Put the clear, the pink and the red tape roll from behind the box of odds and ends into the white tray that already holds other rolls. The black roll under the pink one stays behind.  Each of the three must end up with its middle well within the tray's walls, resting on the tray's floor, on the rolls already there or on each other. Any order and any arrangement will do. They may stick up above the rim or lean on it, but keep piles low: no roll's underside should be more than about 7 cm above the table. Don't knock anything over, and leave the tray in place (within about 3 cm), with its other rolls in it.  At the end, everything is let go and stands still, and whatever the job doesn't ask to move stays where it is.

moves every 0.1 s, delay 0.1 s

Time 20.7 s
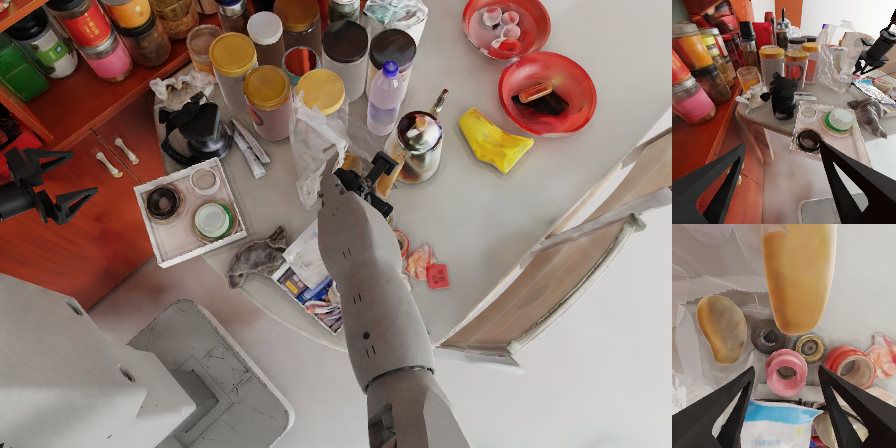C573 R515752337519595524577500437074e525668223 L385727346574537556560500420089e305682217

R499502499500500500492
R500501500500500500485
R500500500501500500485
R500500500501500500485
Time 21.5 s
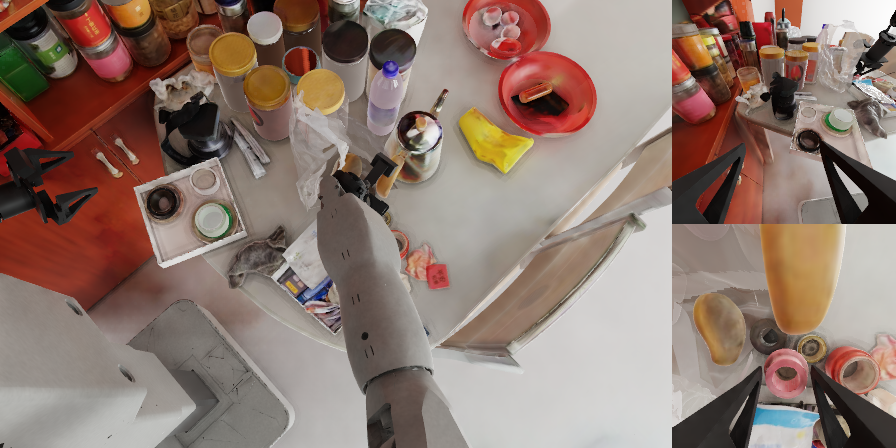C573 R514753337520595524577500436056e525668223 L385727346574537556560500420089e305682217

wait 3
R501499501
R502497502
R503493503
R504489504
R503483503
R504476504
R505473496500497500490
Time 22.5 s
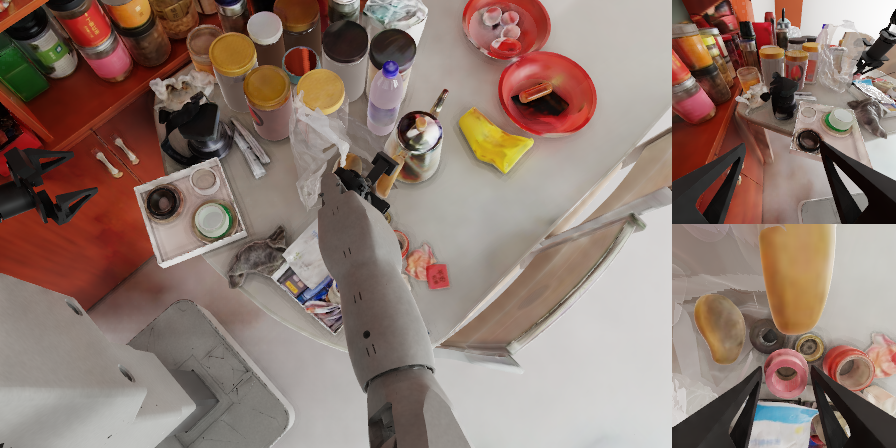C573 R514750338519595523577500437056e526667222 L385727346574537556560500420089e305682217

R508473487500495500490
R502481481500493499490
R494487481500492499490
R478493484500490500490
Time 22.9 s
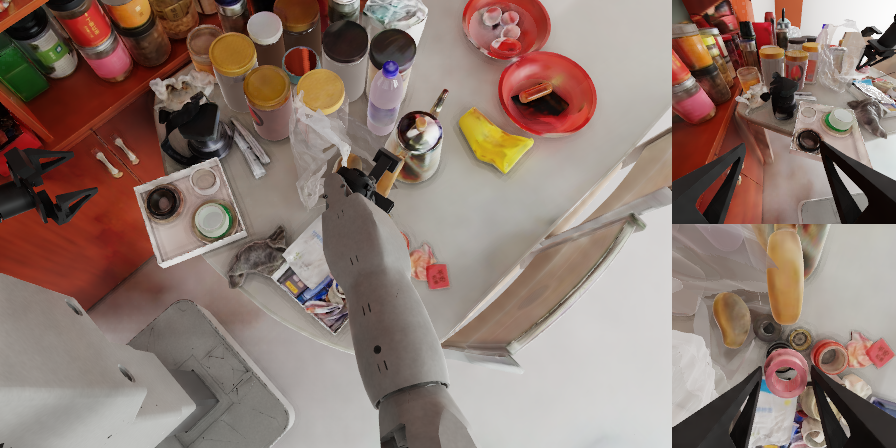C573 R515741332518595525582500443056e529663218 L385727346574537556560500420089e305682217

R469497484500489500490
R470499488500490500490
R470499488500490501490
R469499488500489500490
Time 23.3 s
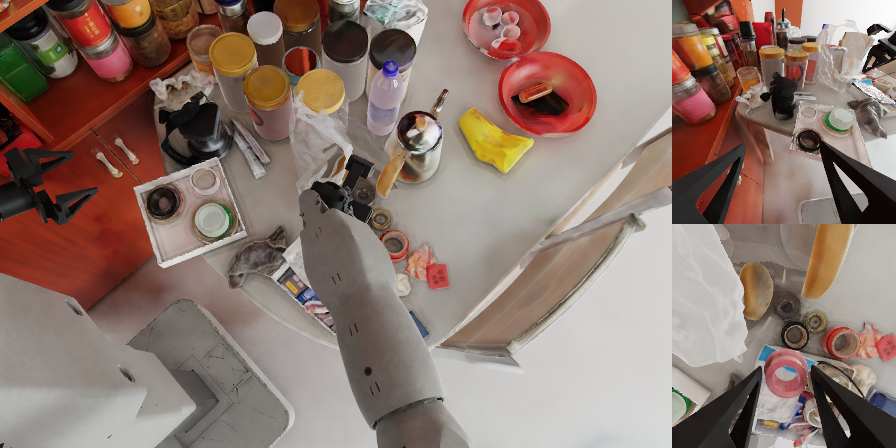C573 R503740329514595528589500455056e530662214 L385727346574537556560500420089e305682217

R467501485500488500490
R478501490500492500490
R475500493500492500490
R470499494500490500490
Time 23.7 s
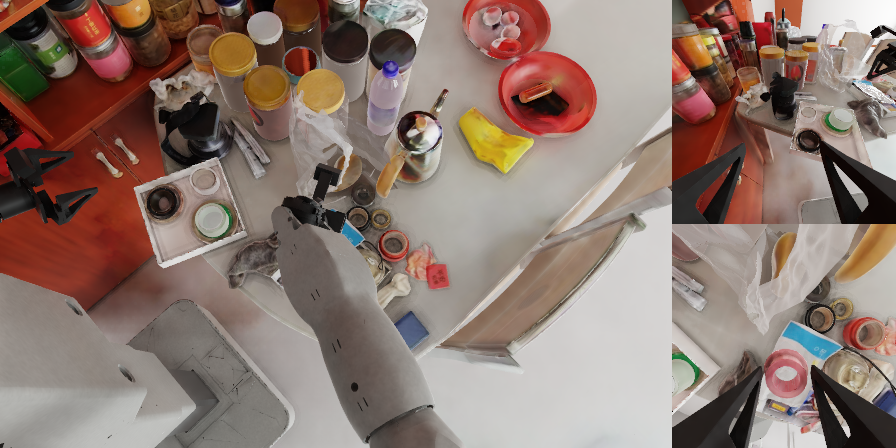C573 R491740324509595529595500468056e530662213 L385727346574537556560500420089e305682217

R464500494500488500490
R473501495500492501490e496508500
R472500498500492500490e494510504
R466502498500491500490
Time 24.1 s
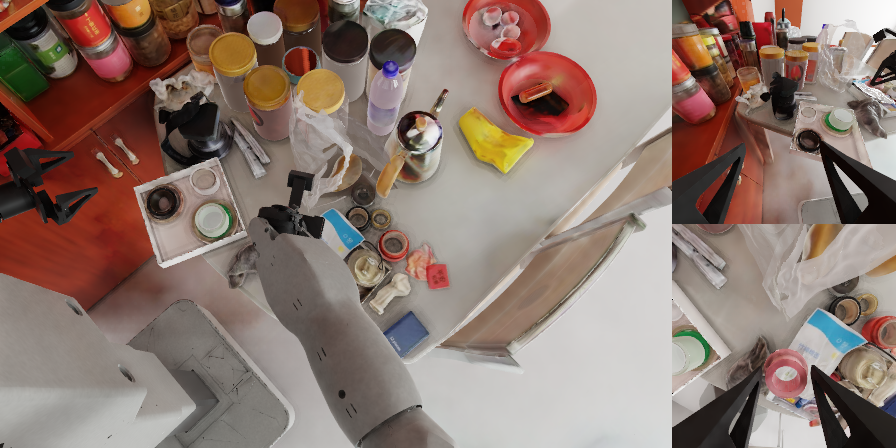C573 R481741321506595529598500480056e529664214 L385727346574537556560500420089e305682217

R460501499500489500490
R470499500500492501490
R472499501500492501490
R469500502501491500490
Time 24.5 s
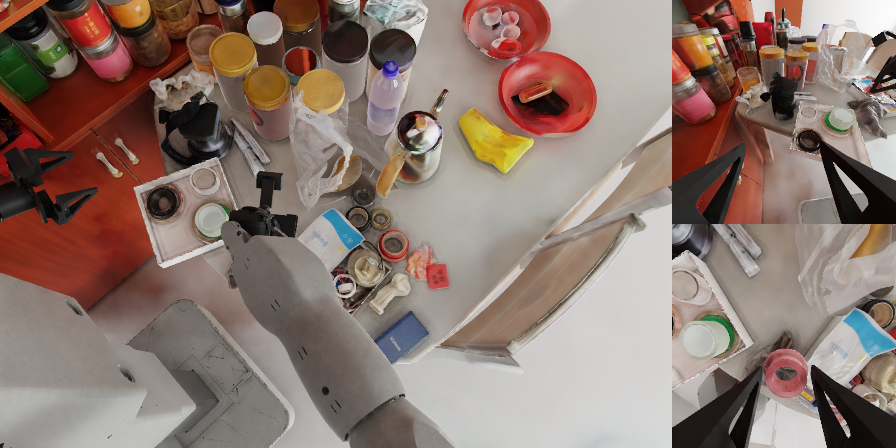C573 R469741321502595531600501492056e526667218 L385727346574537556560500420089e305682217

R461501502500490500490
R470501502500493500490
R469500503500492500490
R467500502500490500490
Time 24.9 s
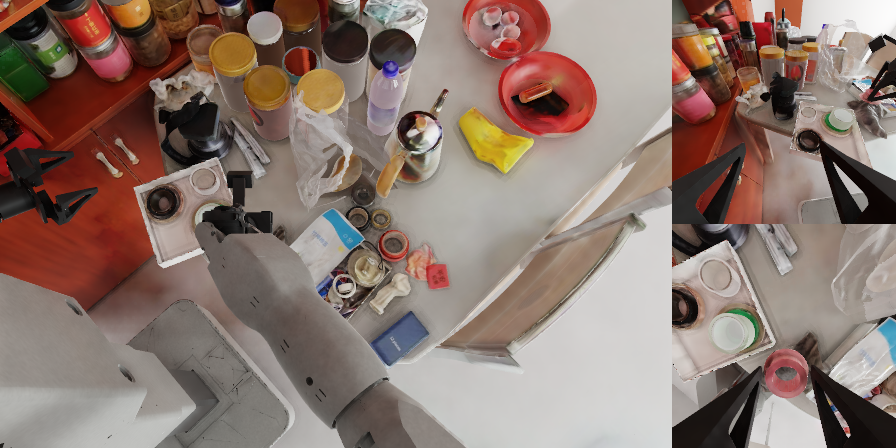C573 R457741322499595531600500502056e524669223 L385727346574537556560500420089e305682217

R461501502500488500490
R471500503500492501490
R470499503501492501490
R468501502500491500490
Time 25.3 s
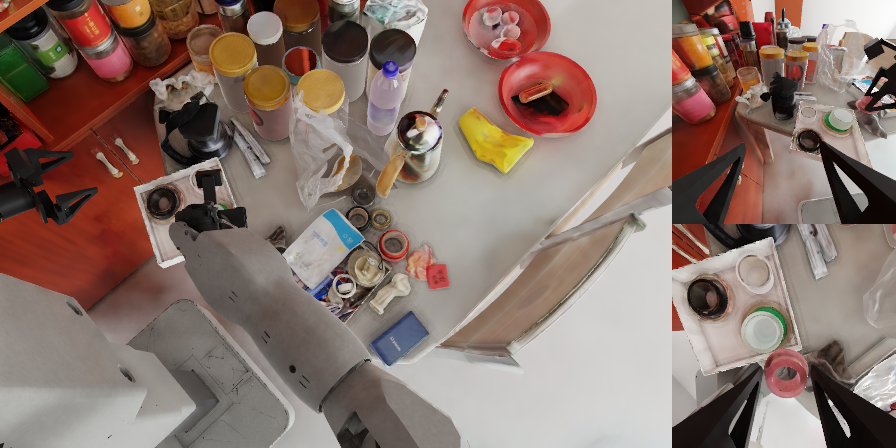C573 R447742323496595531599500513056e522671229 L385727346574537556560500420089e305682217

R461502501500489500490
R469500502500492500490
R470499503501492500490
R468500503500490500490
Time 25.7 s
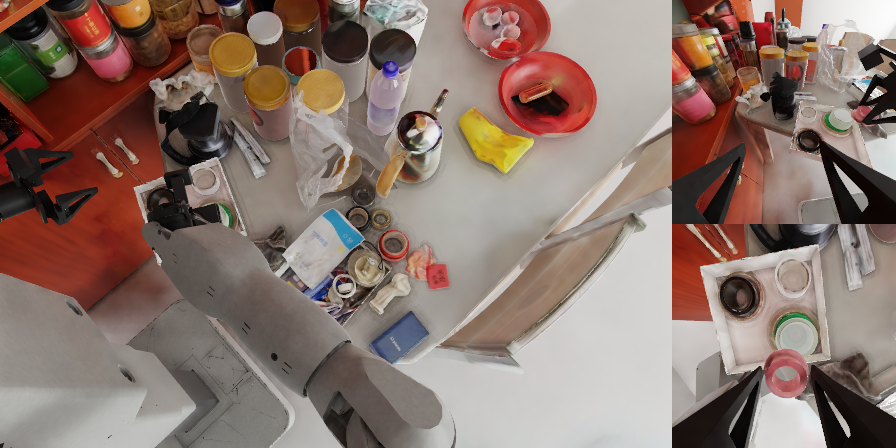C573 R434742324492595530597500526056e517673236 L385727346574537556560500420089e305682217

R468502502500490500490
R468505503500490501490
R474509503501491500490
R484518501500495499490
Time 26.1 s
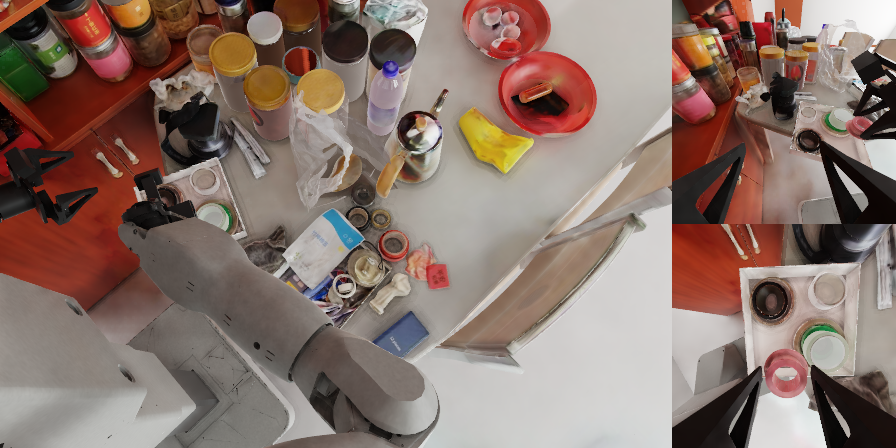C573 R424744324488595529593500537056e514675241 L385727346574537556560500420089e305682217

R490522500
R495522500
R498519500
R499515501e492514492
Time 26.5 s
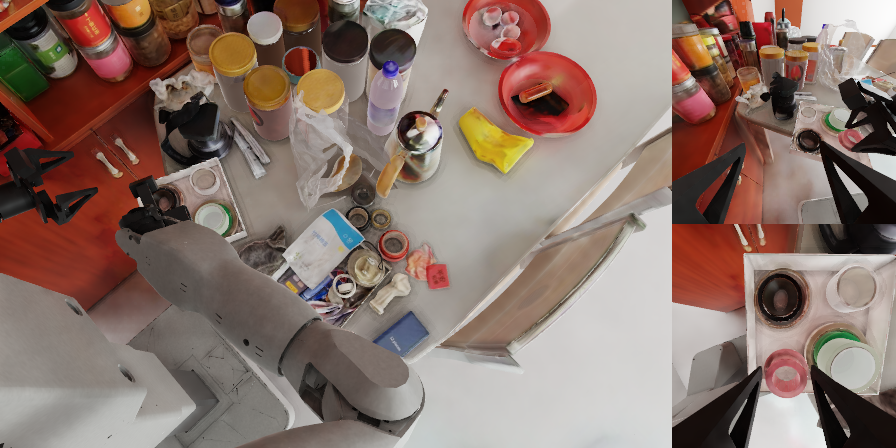C573 R421753323488595528592500540056e510679243 L385727346574537556560500420089e305682217

R499508501e493514491
R497509497
R499509498
R501507501
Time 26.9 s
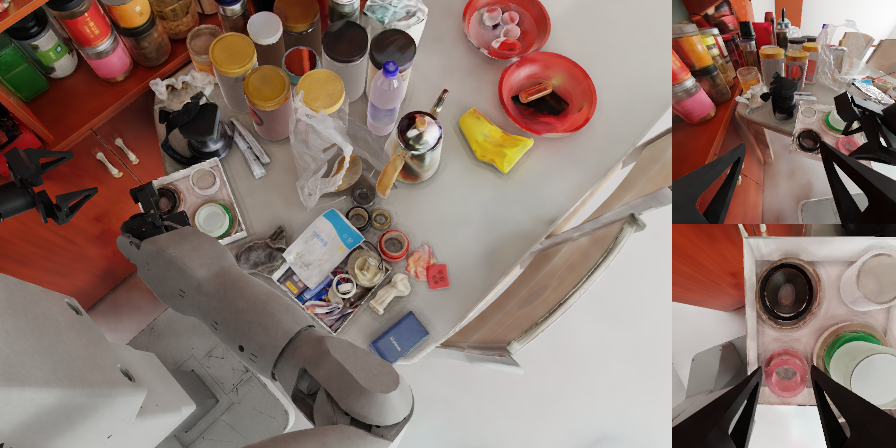C573 R419757322487595528591501541056e508683241 L385727346574537556560500420089e305682217

R502506502e496508494
R501506502e495510493
R499509498
R501508498
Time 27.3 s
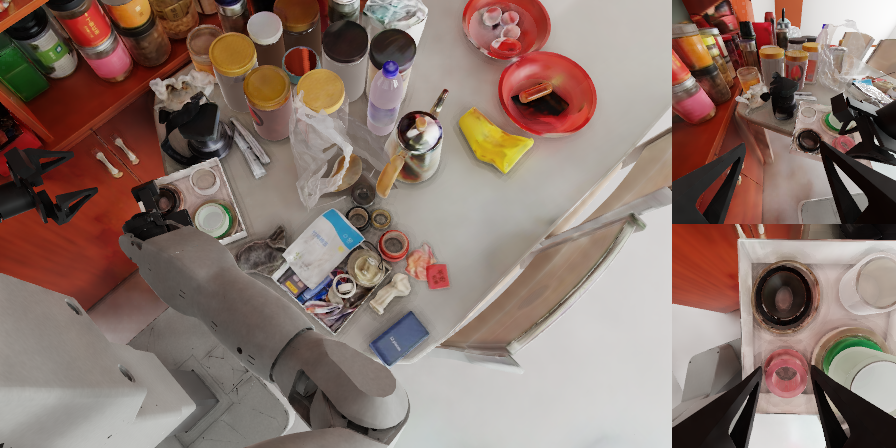C573 R419758324487595529591500541056e507684240 L385727346574537556560500420089e305682217

R503503500
R502501500
hold
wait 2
R501500500500500500514
